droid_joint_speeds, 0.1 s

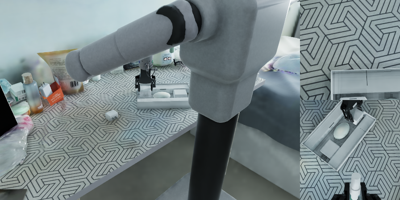R joints 82 85 -85 -100 36 14 76, 360 -280 234, 4 56 -83, 100 -6 0, 16. L joints -60 24 87 -100 -115 47 59, 386 -26 55, 25 -21 -94, -64 -77 0, 49. Camera -370 643 613, 63 -58 -52, -68 -74 0

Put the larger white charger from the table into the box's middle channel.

[0.00, 0.00, 0.00, 0.00, 0.00, 0.00, 0.00, 0.98, -0.07, -0.01, 0.16, 0.05, 0.02, -0.12, -0.14, 0.49]
